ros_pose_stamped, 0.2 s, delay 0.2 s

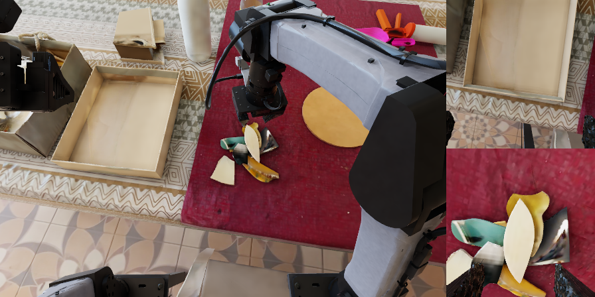R 365 -64 89, 0 2 -100, 20 -98 -2, 52. L 272 272 298, 45 -1 -89, -1 -100 1, 94. Camera 61 10 552, 44 0 -90, -1 -100 0
right_pose: {position: {x: 0.3646, y: -0.0637, z: 0.0888}, orientation: {x: -0.995, y: -0.099, z: 0.000, w: 0.008}}
right_gripper: {position: 0.0524}
left_pose: {position: {x: 0.2721, y: 0.2717, z: 0.2982}, orientation: {x: 0.973, y: -0.005, z: 0.232, w: 0.005}}
left_gripper: {position: 0.0940}

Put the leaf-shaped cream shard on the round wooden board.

right_pose: {position: {x: 0.3639, y: -0.0601, z: 0.0808}, orientation: {x: -0.996, y: -0.087, z: 0.009, w: -0.001}}
right_gripper: {position: 0.0514}
